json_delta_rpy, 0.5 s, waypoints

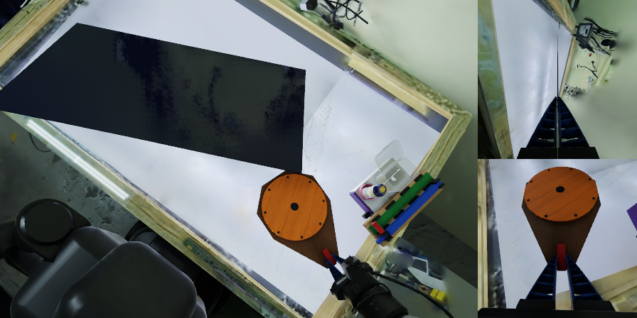R 342 -372 20, 21 59 -78, 94 -34 0, 16. L 133 552 212, 89 1 -46, 45 21 87, 2. Camera 249 -66 927, 18 9 -98, 60 -80 4

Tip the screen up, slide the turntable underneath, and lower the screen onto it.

{"right": {"position": {"x": 11.6, "y": 30.6, "z": 2.7}, "rotation": {"roll": 0.1, "pitch": -0.4, "yaw": 2.3}, "grip": 0.00}, "left": {"position": {"x": 10.9, "y": 7.0, "z": 23.1}, "rotation": {"roll": -0.9, "pitch": 2.5, "yaw": 0.3}, "grip": 0.00}}
